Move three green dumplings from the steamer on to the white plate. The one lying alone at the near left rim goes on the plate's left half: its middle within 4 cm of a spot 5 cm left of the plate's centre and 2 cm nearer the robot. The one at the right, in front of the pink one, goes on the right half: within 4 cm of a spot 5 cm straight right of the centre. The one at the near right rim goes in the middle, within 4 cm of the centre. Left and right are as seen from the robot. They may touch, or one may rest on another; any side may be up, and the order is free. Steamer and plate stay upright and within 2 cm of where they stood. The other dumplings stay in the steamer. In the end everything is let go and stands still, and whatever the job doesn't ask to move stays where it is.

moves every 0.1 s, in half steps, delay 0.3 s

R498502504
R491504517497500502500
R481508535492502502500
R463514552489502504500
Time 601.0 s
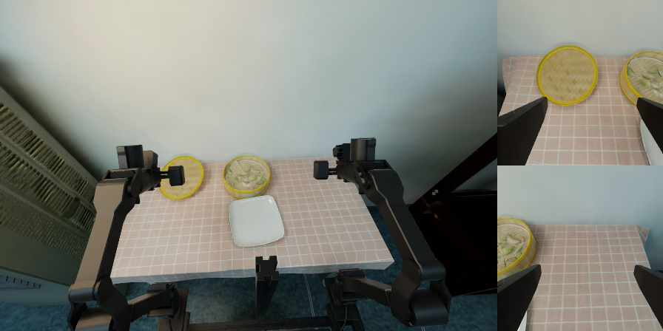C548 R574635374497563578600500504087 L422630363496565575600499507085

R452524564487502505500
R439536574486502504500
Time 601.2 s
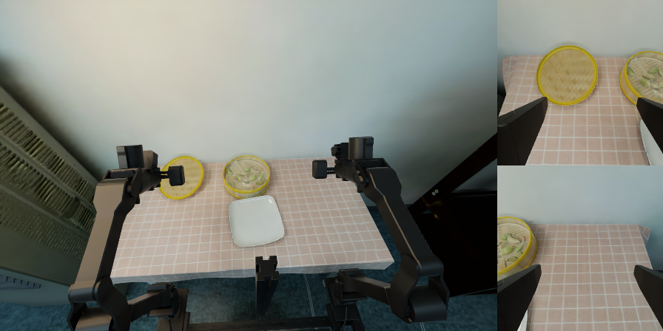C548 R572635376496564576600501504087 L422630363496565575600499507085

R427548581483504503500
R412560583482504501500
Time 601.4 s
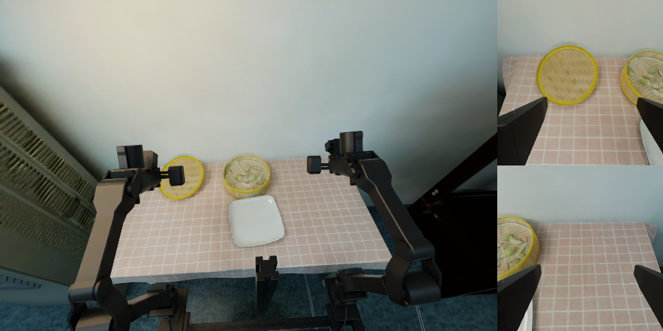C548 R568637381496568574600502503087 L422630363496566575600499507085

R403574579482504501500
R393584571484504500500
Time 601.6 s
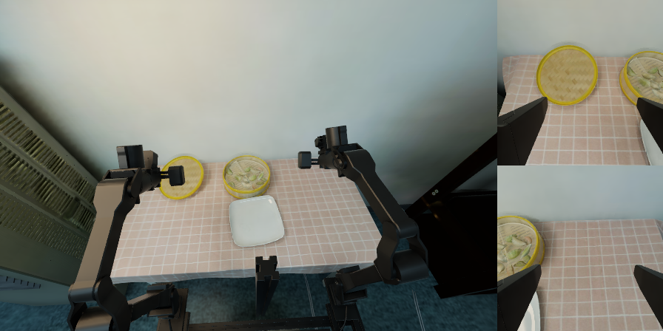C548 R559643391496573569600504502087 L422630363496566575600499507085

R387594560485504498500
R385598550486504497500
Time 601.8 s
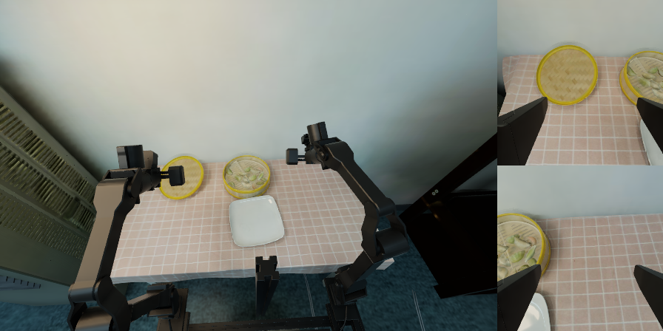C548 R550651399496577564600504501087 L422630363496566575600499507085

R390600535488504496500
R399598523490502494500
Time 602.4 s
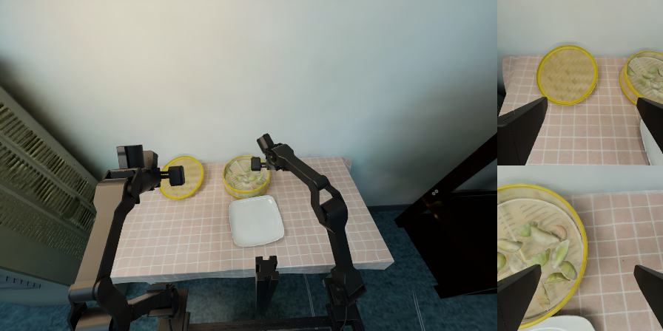C548 R520679410502585553600499498087 L422630363496566575600499507085

R489512502
hold
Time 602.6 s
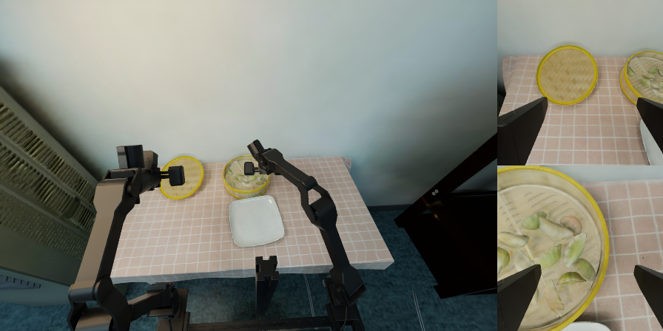C548 R514687410503586551600498498087 L422630363496566575600499507085

hold
hold
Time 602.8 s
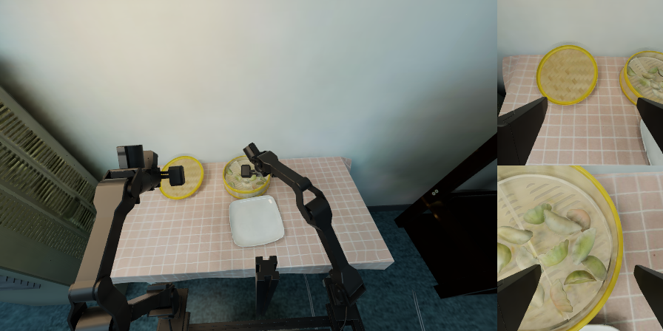C548 R511690410504586550600497498087 L422630363496566575600499507085

hold
hold
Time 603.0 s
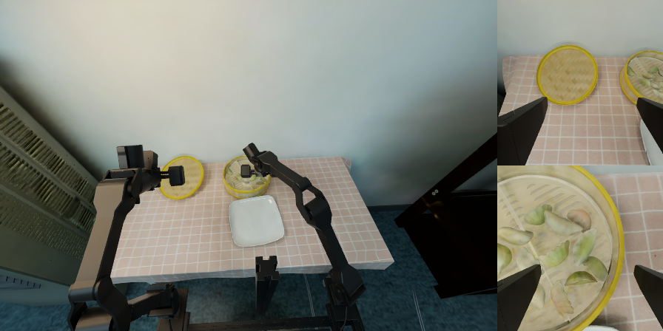C548 R511690410504586550600497497087 L422630363496566575600499507085

R501508506501504502495
R500520512500508504495
R501524513500508504492
R499524514500508504492
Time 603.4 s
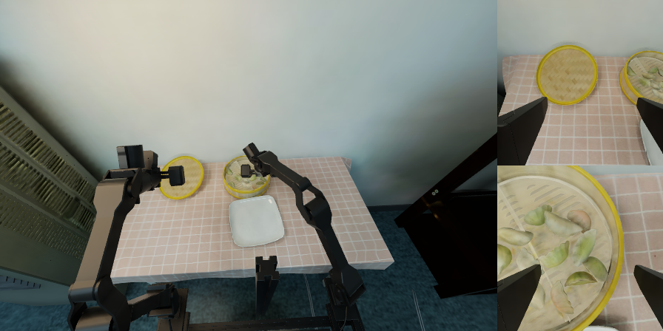C548 R511690410504586551600497497082 L422630363496566575600499507085

R498528513499508503492
R498526513499508503492
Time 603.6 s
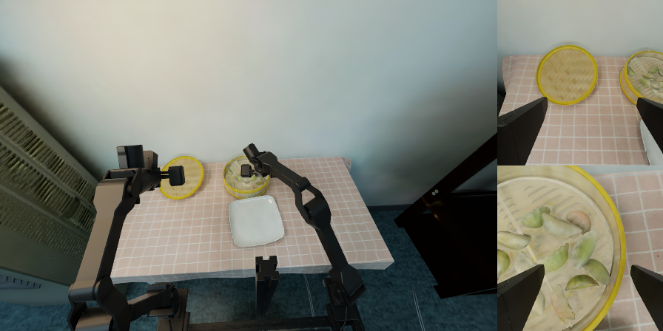C548 R511693411505586551600499493076 L422630363496566575600499507085

R501524513499506503492
R499522514499506503492
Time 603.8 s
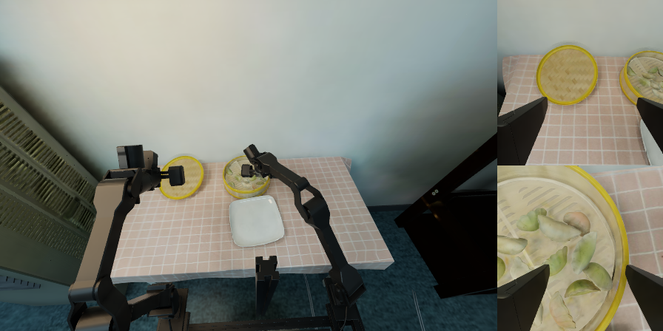C548 R511695413505586551600500490070 L422630363496566575600499507085

R501522513501504502495
R500520512501500502492
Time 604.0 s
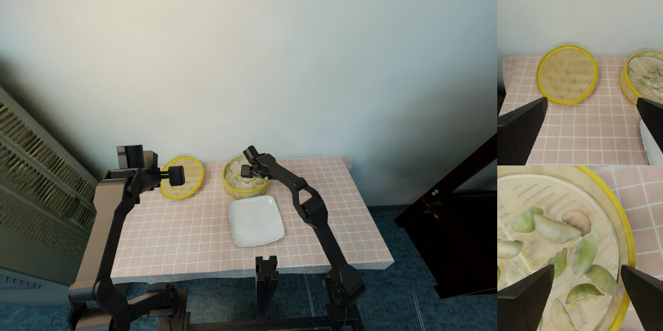C548 R511697413506586550599500488062 L422630363496566575600499507085

R502520511500498500492
R503520512499500498492
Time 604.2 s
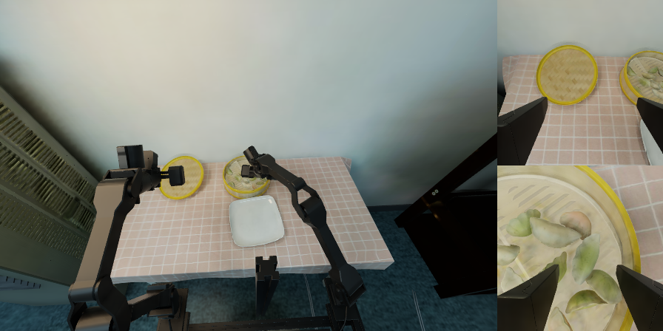C548 R511699415506586550599501486054 L422630363496566575600499507085

R503520512499500498492
R502522511500500500492
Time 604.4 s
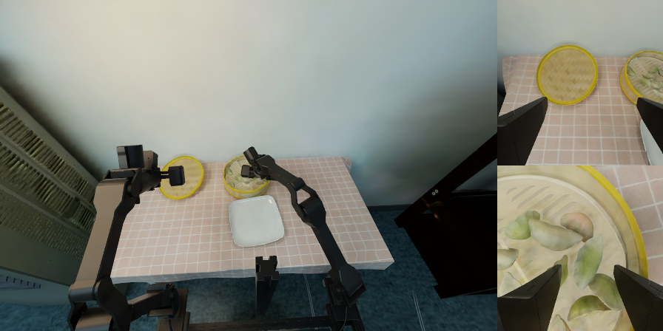C548 R511701416506586551599502486046 L422630363496566575600499507085

R502518508
R502510508
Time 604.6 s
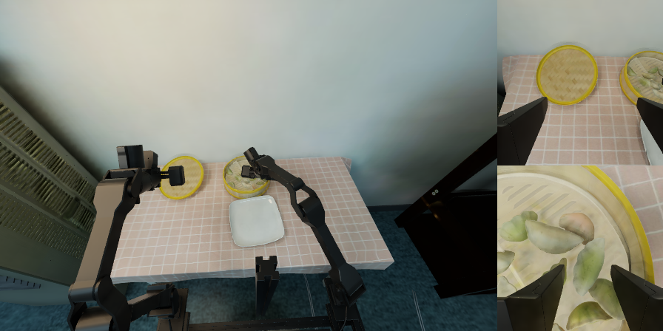C548 R511703417506586551599502486038 L422630363496566575600499507085

R500506504500500500492
R500504500499500498495
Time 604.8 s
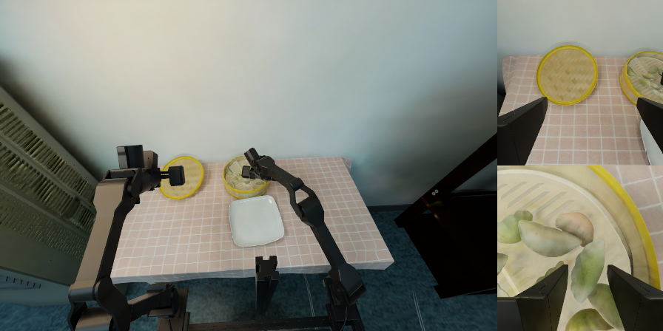C548 R512705418506586551599501486035 L422630363496566575600499507085

R500504500499500498492
R500500500500500500495
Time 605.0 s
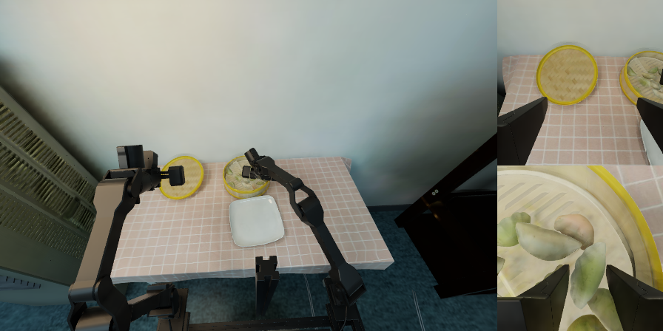C548 R512706419506586551599502486031 L422630363496566575600499507085

R502502499500500500492
R499502498500500500492
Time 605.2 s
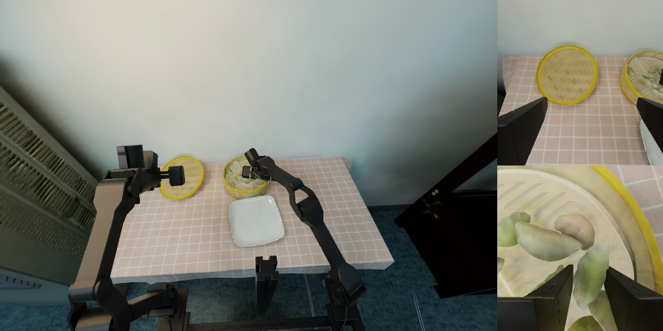C548 R512706419506586551599501486024 L422630363496566575600499507085

R500500500500500500495
R500502500500500500492
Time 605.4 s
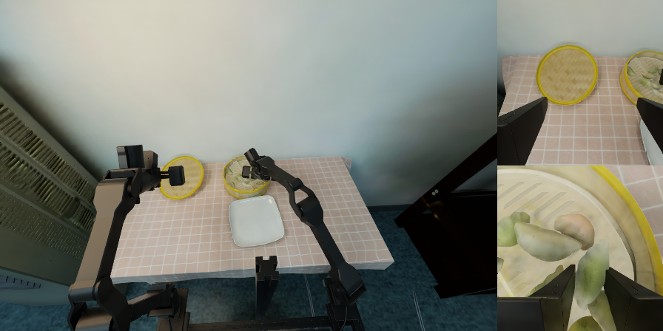C548 R512706419506586551599501486022 L422630363496566575600499507085

R500500500500500500495
R502500499498500501495
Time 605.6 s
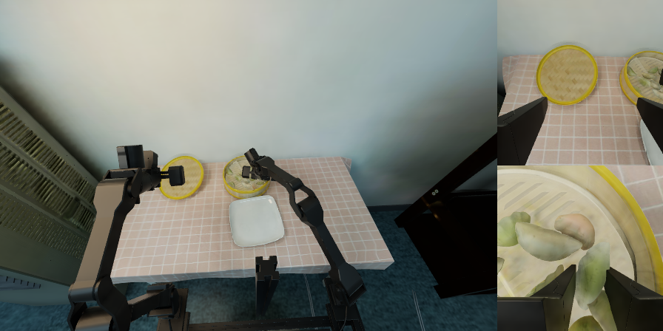C548 R512706419506586551599501486021 L422630363496566575600499507085

R497482499501498502506
R497466499504500502500
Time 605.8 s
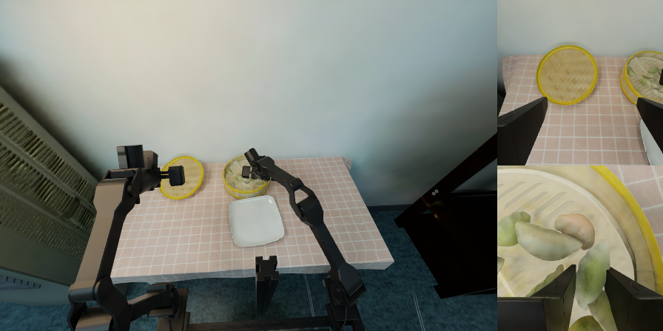C548 R512706419506586551599501486021 L422630363496566575600499507085

R495440499509500504500
R493424497511500507500
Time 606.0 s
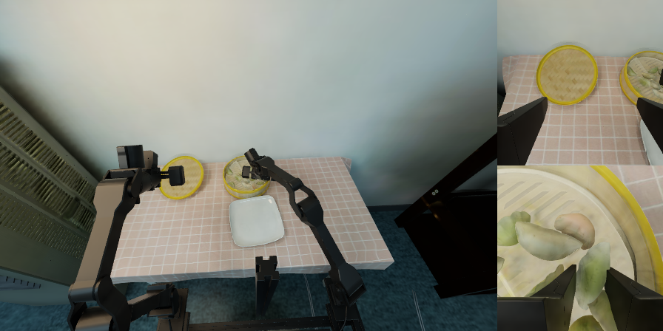C548 R512706419506586550599502486021 L422630363496566575600499507085

R496426474505500504500
R503434454499500498500
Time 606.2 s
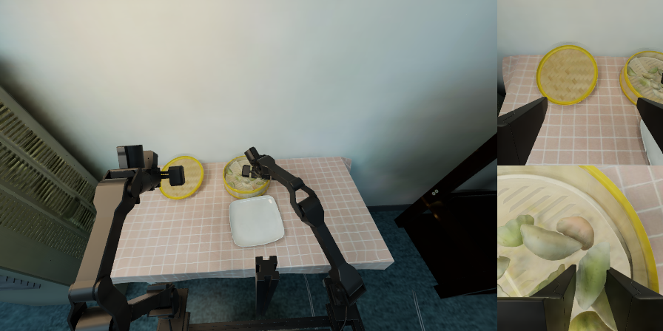C548 R511701419505585552599503487021 L422630363496566575600499507085

R506444440493500497500
R506450436492500495500
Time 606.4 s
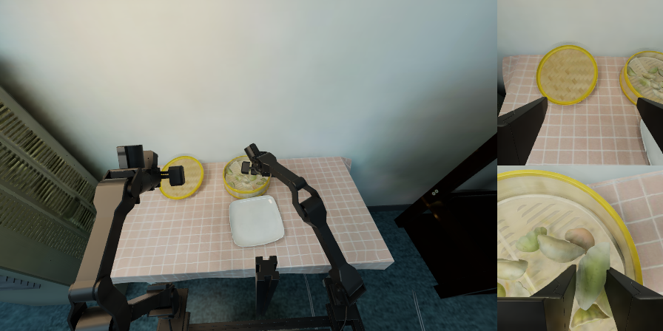C548 R511695418503584555599505487021 L422630363496566575600499507085

R507462449493500497500
R505472465495500496500
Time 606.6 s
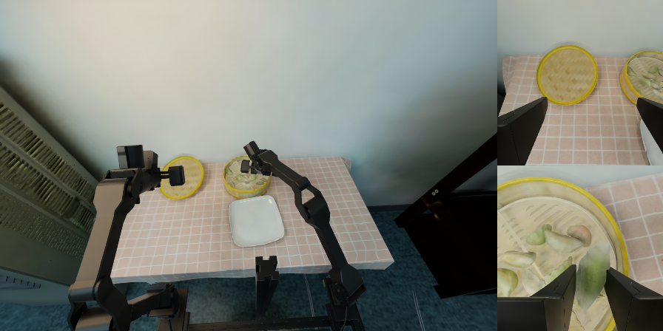C548 R511688413504584554599504487021 L422630363496566575600499507085

R500488481
R499494494
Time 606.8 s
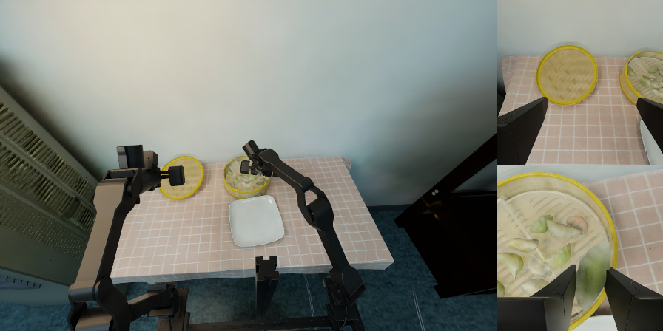C548 R511682406505586551599502487021 L422630363496566575600499507085

hold
hold
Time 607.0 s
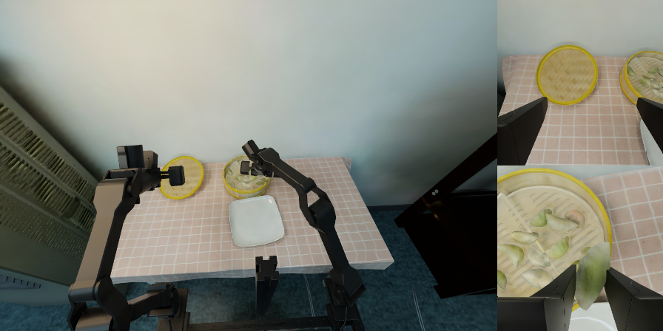C548 R512681404506586550599500487021 L422630363496566575600499507085

hold
R501502497
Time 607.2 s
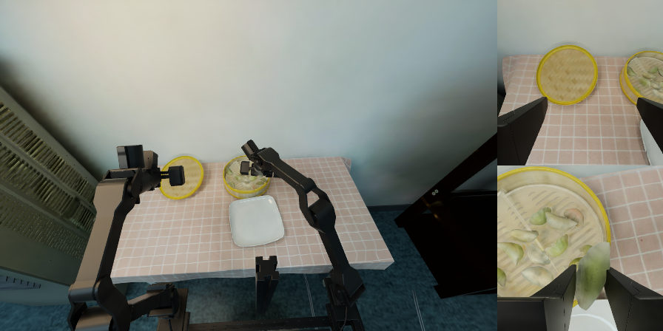C548 R512681404506586550599500487021 L422630363496566575600499507085

R496508489
R493516476499500503500
R490526464
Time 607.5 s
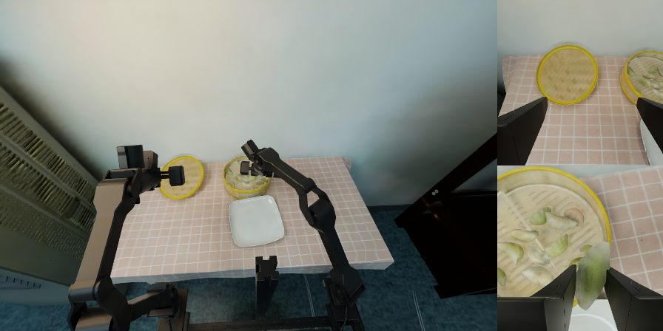C548 R512681404506586550599500487021 L422630363496566575600499507085

R487534452
R491544442498500501500
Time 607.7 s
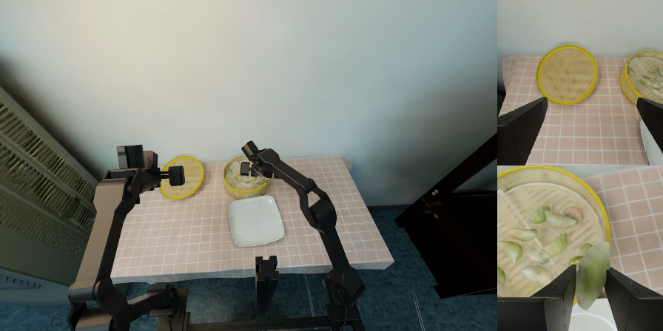C548 R511682402506586550599500487021 L422630363496566575600499507085

R495548433
R502548425498500501500
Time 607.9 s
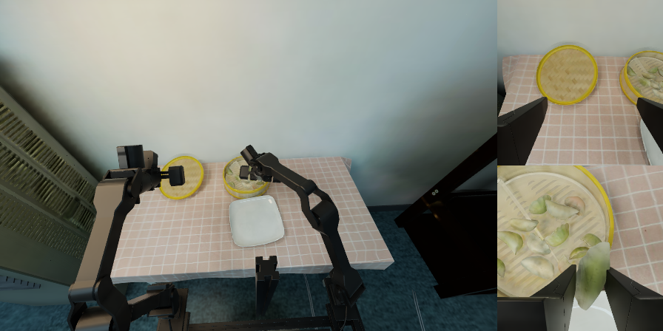C548 R510685398505587550599501487021 L422630363496566575600499507085

R507550419
R514552417498500501500
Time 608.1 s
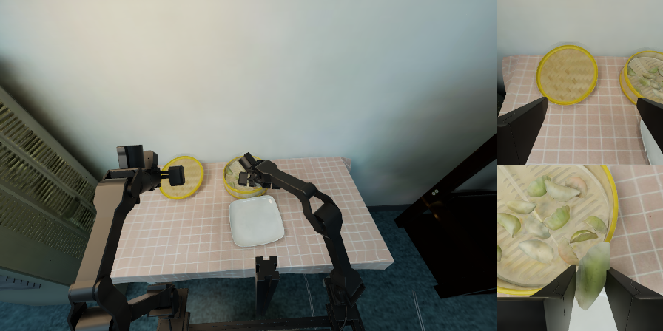C548 R509690390505587549599501487021 L422630363496566575600499507085

R519552419498500501500
R523548421
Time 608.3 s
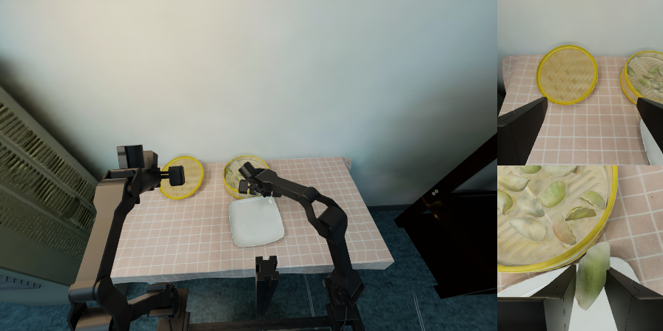C548 R510694384505587549599502487021 L422630363496566575600499507085

R526542431498500501500
R525534443
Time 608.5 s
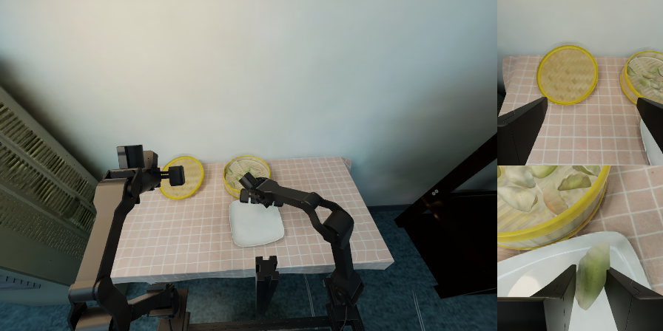C548 R511699375505587548599502487021 L422630363496566575600499507085

R518526456
R512516474
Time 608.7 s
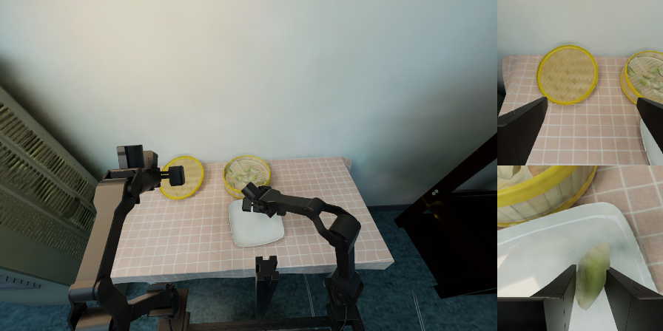C548 R514703368505588548599502487021 L422630363496566575600499507085

R507504491
hold
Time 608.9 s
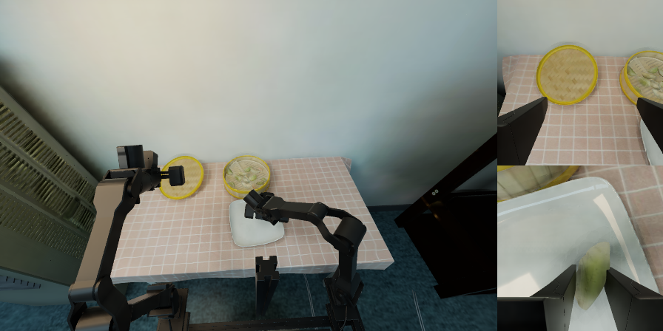C548 R516706362504588548599502487021 L422630363496566575600499507085

hold
hold
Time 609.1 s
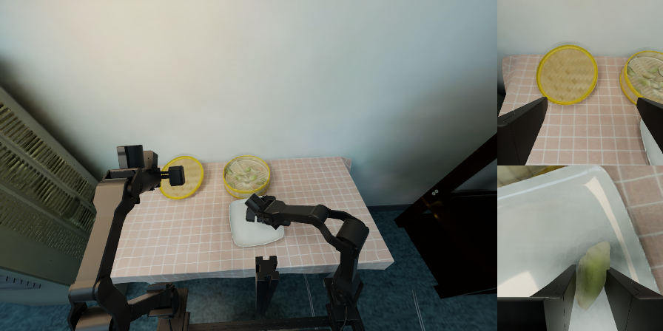C548 R517707360504588548599502487021 L422630363496566575600499507085

hold
R500506500
